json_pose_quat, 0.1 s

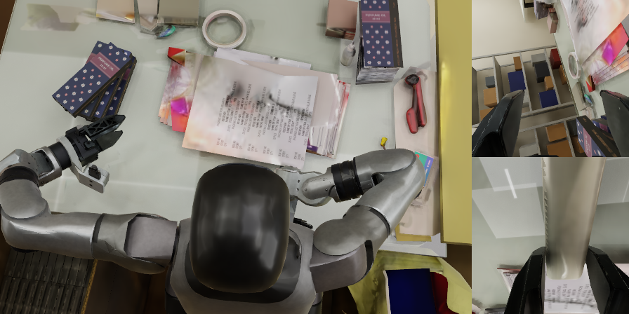R 192 -70 45, 27 -4 -96, 9 100 -2, 30. L 237 254 156, 66 -71 -26, -10 26 -96, 62. Camera -145 -7 1166, 32 4 -95, 11 -99 0
{"right": {"position": [0.192, -0.070, 0.045], "rotation": [0.139, 0.045, 0.989, -0.016], "gripper": 0.030}, "left": {"position": [0.237, 0.254, 0.156], "rotation": [0.251, -0.251, 0.753, -0.554], "gripper": 0.062}}

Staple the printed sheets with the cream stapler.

{"right": {"position": [0.194, -0.068, 0.047], "rotation": [0.147, 0.044, 0.988, -0.010], "gripper": 0.000}, "left": {"position": [0.237, 0.254, 0.155]}}
